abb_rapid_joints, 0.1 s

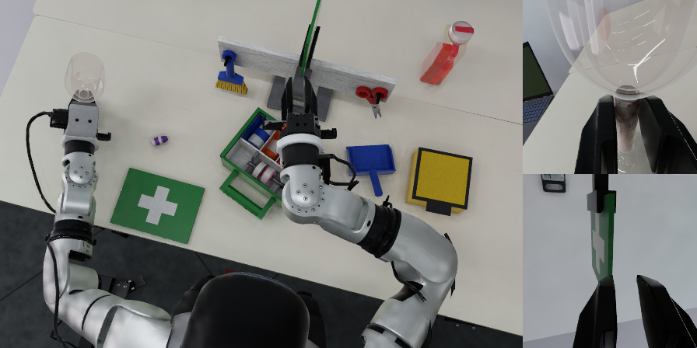R joints -87 -37 56 -16 -87 -18 69, 385 22 278, 96 24 -12, -25 97 0, 14. L joints -15 52 0 27 -31 -2 4, 357 405 81, 93 32 -18, 24 -90 -36, 14. Camera 74 -2 940, 25 6 -97, 24 -97 0
T_ROB_R: MoveAbsJ [-87.2,-37.4,56.0,-15.6,-87.4,-18.1,69.0], vmax, fine, tool0;
T_ROB_R: g_MoveTo 14.5;
T_ROB_L: MoveAbsJ [-15.0,52.2,0.4,26.6,-30.6,-1.6,4.3], vmax, fine, tool0;
T_ROB_L: g_MoveTo 14.4;

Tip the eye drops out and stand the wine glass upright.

T_ROB_R: g_MoveTo 15.8;
T_ROB_L: MoveAbsJ [-14.3,48.1,3.8,27.6,-35.7,-5.1,2.7], vmax, fine, tool0;
T_ROB_L: g_MoveTo 0.0;
